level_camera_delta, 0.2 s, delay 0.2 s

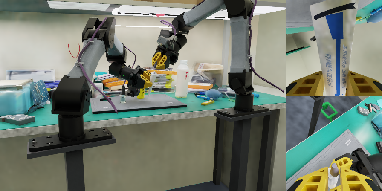R 54 59 947, -63 59 -51, -77 -42 47, 11. L 32 134 972, 92 32 -23, 34 -34 87, 24. Camera 238, 0 19 98, 100 1 0

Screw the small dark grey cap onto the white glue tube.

R501517504506506492496 L500500500500500500489
